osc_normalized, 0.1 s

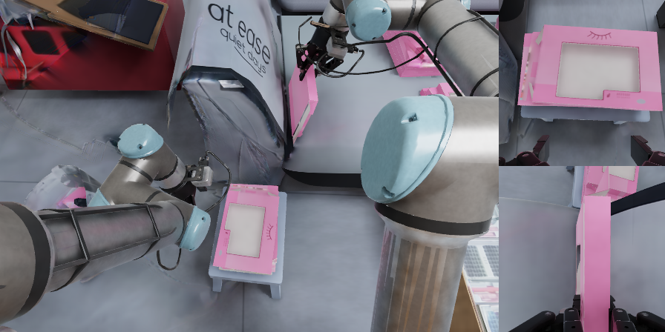R 781 -121 140, -1 25 -97, 0 97 25, 28. L 448 173 -18, -2 -26 -97, -100 6 0, 88. Camera 108 29 758, 52 2 -86, 1 -100 -1

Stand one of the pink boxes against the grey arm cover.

[0.001, 0.036, 0.009, -0.046, 0.000, 0.001, 0.18, 0.000, 0.000, 0.000, 0.000, 0.000, 0.000, -1.00]
